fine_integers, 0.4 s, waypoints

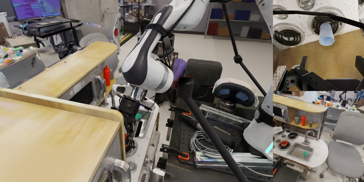R 532 174 254, 19 54 -82, -94 34 0, 88. Camera 312 586 747, 28 -81 -52, -95 -32 0
53161,17352,25407,-14985,21337,4738,8763

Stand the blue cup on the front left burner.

done
